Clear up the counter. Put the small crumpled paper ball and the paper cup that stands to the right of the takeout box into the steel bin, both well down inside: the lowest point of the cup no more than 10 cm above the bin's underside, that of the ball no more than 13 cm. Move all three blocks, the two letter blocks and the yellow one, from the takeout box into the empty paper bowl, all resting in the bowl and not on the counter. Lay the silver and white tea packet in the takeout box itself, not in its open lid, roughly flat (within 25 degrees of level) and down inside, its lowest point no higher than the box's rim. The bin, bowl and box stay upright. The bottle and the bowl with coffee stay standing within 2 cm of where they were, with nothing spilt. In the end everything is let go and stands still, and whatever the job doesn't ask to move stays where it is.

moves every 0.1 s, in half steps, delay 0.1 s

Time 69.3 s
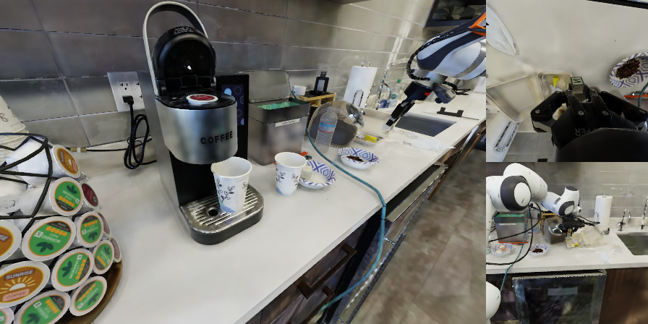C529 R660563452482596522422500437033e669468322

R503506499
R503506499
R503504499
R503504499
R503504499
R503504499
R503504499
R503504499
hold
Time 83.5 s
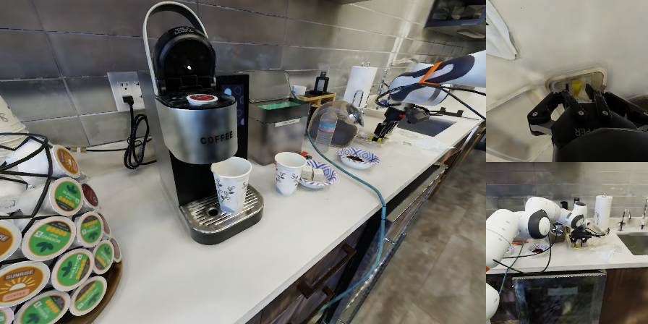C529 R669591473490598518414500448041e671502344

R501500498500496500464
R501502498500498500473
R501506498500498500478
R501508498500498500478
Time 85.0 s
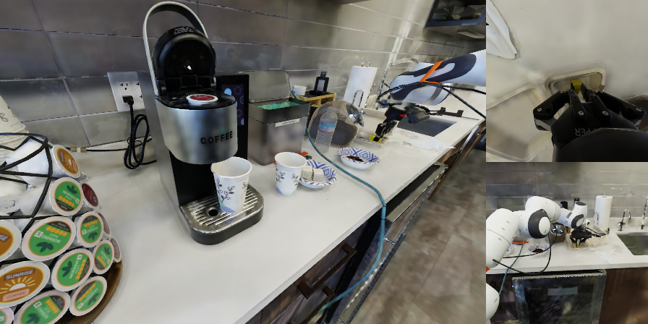C529 R669590473489598518415500447022e672502344

R501490498
R502474497
R502448489
R503424483
R503402460
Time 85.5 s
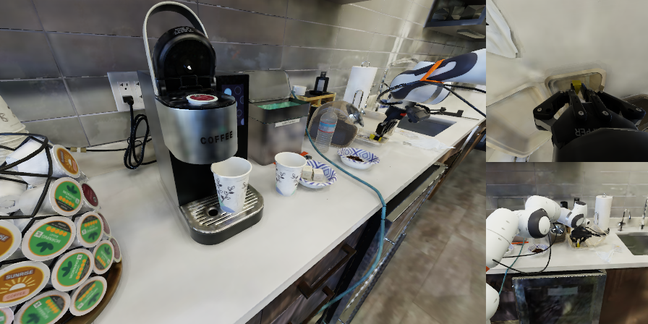C529 R669588473489598518415500447022e672500343

R501390440
R488394411
R472400390
R451414372
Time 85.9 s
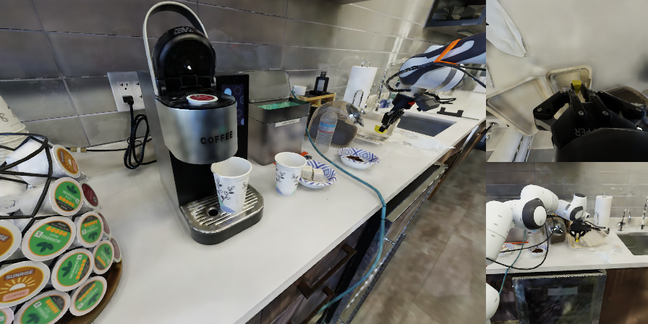C529 R668575467487597518416499446022e671488337

R437426364
R455450396500504496490
R481470430501506494490
R509486466503508495490
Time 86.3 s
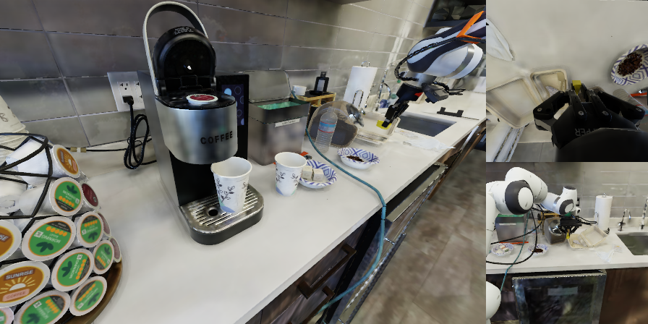C529 R657565452486598516417497444022e668472326

R525496489503508495490
R527498502505508496490
R521494508505508496490
R516490512505506496490
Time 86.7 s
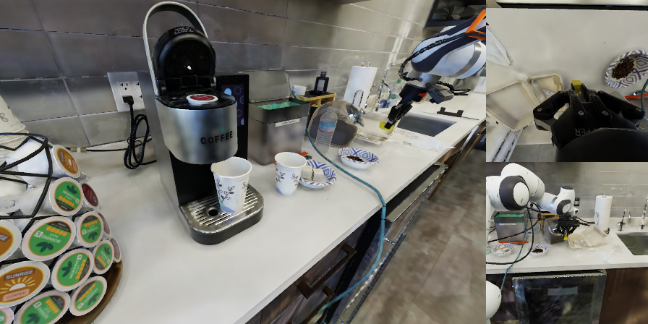C529 R657565447487598515417497444022e668468322

R514486511505506496490
R513484513505506496490
R513484513505506496490
R513486513505506496490
R513486513505506496490
R513486513505506496490
R513486513505506496490
R513486513505506496490
R513488510505506496490
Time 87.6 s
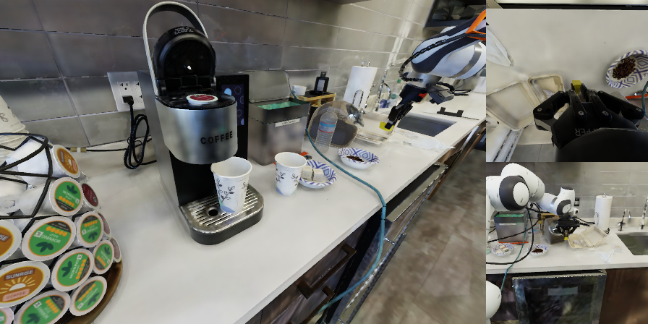C529 R658565448487598516417498445022e668468322

R508490507502504497490
R502496504
hold
hold
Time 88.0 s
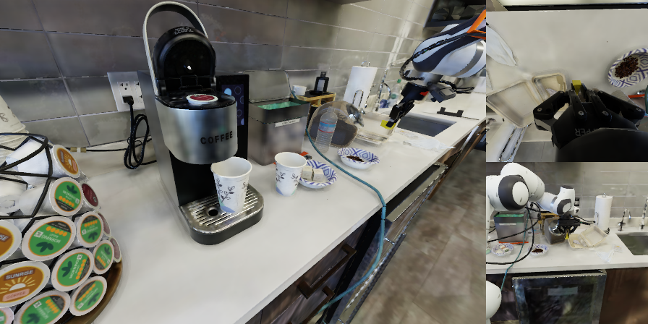C529 R659563449489598517416500446022e667468321

hold
R476502478
R450504456
R409506418500498500490
R379506388500494500490
R360502372502478501490
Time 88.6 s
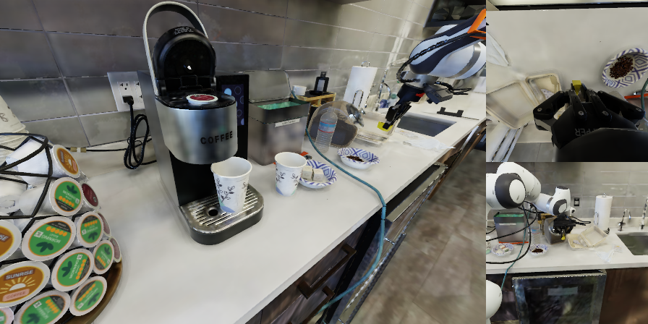C529 R651565444489598517416500446022e665465318

R352498365502464501490
R353494368502450501490
R359494374502440501490
R362494380502434501490
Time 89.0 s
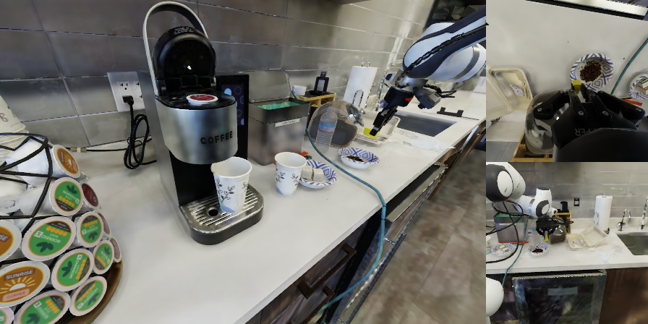C529 R627565426486598515426500432022e662459308

R363496386502430501490
R363496390502430501490
R361498393502430501490
R365502398502438501490
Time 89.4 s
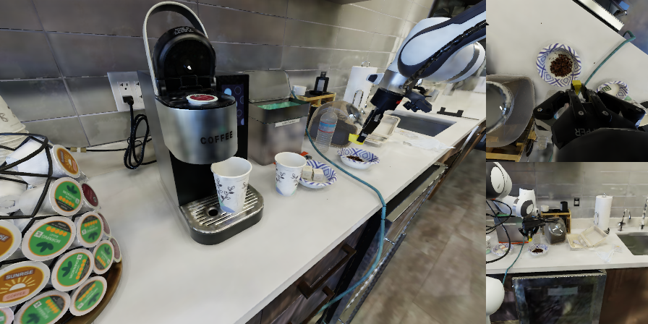C529 R605565408482598509452500412022e660456302

R368504402502444501490
R377512410502458501490
R384518417502468501490
R396526428502478501490
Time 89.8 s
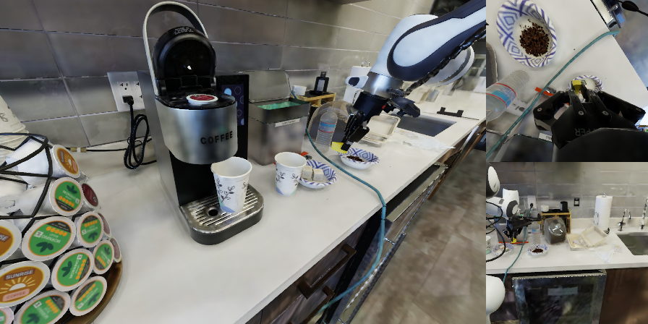C529 R584566393480598504476500403022e656455298

R403534437502488501490
R420548454
R433562467
R455576485
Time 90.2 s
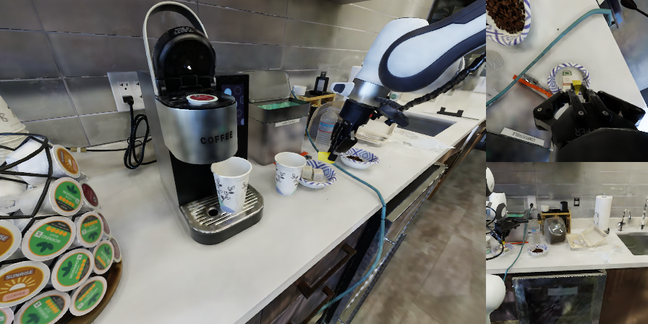C529 R570570381480598504483500401022e653456298

R473584498
R484582507
R489576510
R489562510
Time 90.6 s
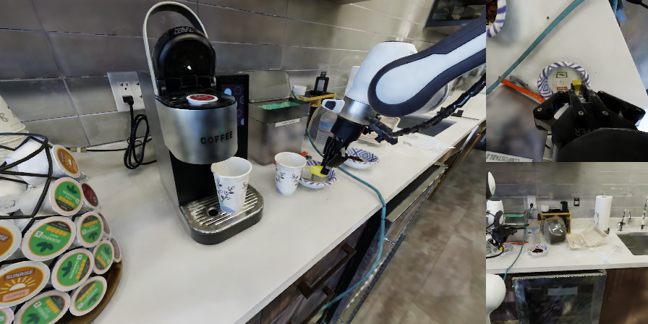C529 R567581379480598504483500401022e649459301

R489552510
R489532507
R489518507
R489510507
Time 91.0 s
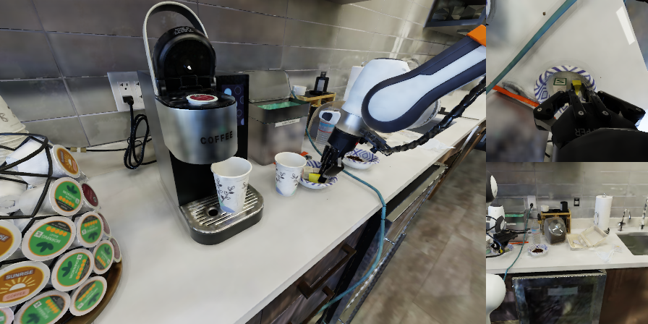C529 R567588379480598504483500402022e646461304

R489506507
R489504507
R489504507
R489506507
R490504508
R490506508
R490506508
R490506508
R490506508
R490506508
R491504507
R491504507
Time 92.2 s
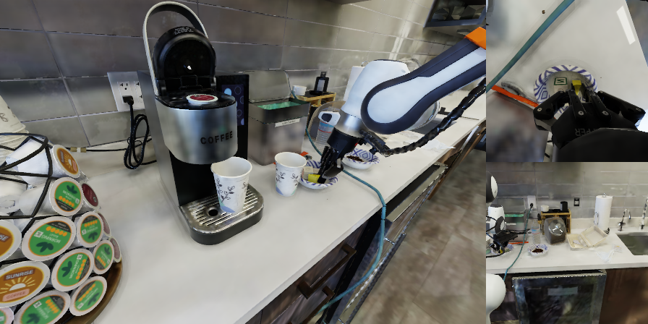C529 R566588379480598504483500402022e646462304

R493502508
R496500507
R496500507
R496500507
R496500507500498500516
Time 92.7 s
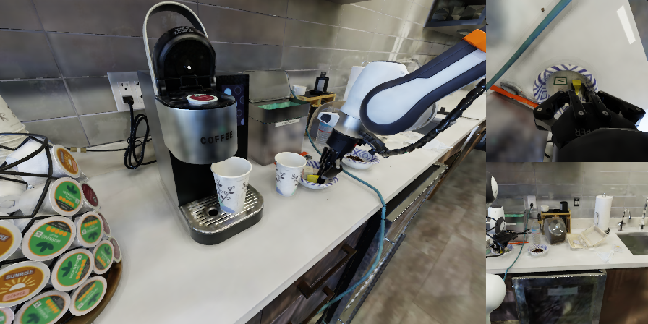C529 R566589379480598504483500402022e646462304

R496500507500498500516
R496500507500498500516
R497500505499500502509
R497502505
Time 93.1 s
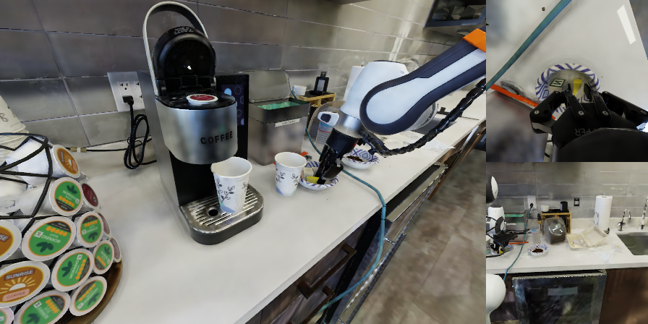C529 R566589380480598504483501402037e646462304

R498502503
R498500503
R498500503
R498500503
R498500503
R498500503
R498500503
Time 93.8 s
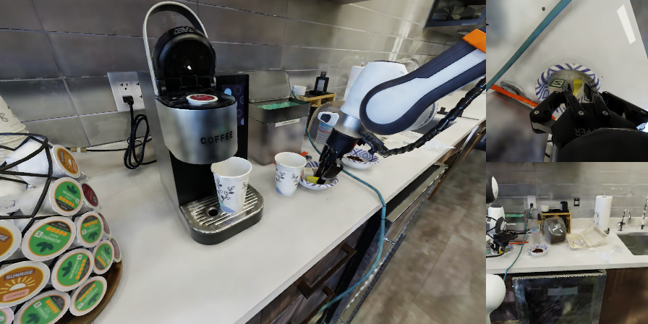C529 R566589380480598504483500402038e646462305

hold
R497488501500498500505
R498476499500498500505
R499446497498498499507
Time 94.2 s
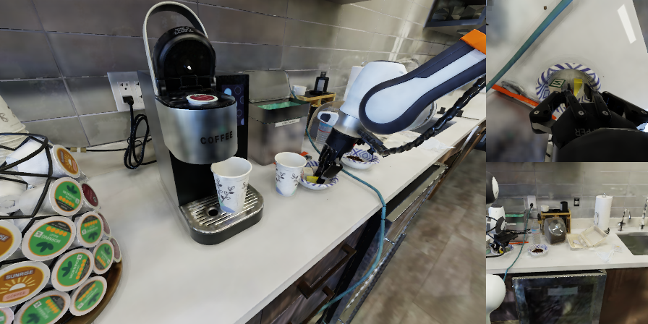C529 R566588381479598504483501402041e646462305

R501420494
R529400506
R557390518
R603400543498502499500
